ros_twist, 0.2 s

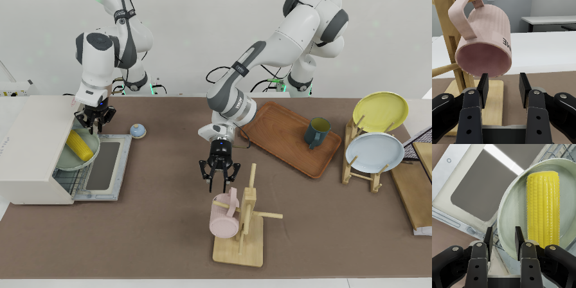R 437 -468 141, 19 -30 -93, 58 -73 36, 30. L 684 -26 144, 99 -11 -12, -11 -99 -1, 40. Camera 1049 -55 881, -59 3 -81, 2 100 2

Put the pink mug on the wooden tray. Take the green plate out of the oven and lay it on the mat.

right_twist: {linear: {x: -0.001, y: -0.003, z: 0.002}, angular: {x: -0.01, y: 0.01, z: 0.02}}
right_gripper: {position: 0.029}
left_twist: {linear: {x: 0.002, y: -0.002, z: 0.001}, angular: {x: 0.00, y: 0.00, z: 0.00}}
left_gripper: {position: 0.040}
